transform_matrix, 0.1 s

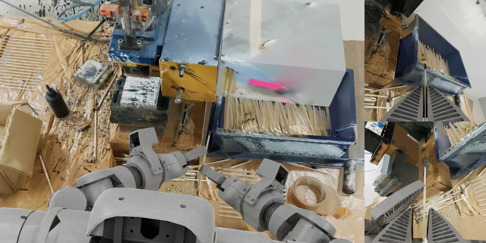R 359 -53 186, 61 57 -55, -5 -67 -74, 26. L 430 -29 170, 66 -56 -50, -6 -70 71, 3. Camera -172 -56 1147, 57 7 -82, 12 -99 0
right matrix: 0.788 -0.048 0.614 0.359 -0.483 -0.666 0.568 -0.053 0.382 -0.744 -0.548 0.186; gripper: 0.026
left matrix: 0.748 -0.056 0.662 0.430 0.442 -0.702 -0.559 -0.029 0.496 0.710 -0.500 0.170; gripper: 0.003

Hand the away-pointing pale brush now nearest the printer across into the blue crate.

right matrix: 0.786 -0.046 0.616 0.360 -0.484 -0.666 0.568 -0.054 0.384 -0.745 -0.546 0.186; gripper: 0.027
left matrix: 0.741 -0.054 0.669 0.432 0.449 -0.701 -0.554 -0.026 0.499 0.711 -0.495 0.171; gripper: 0.001
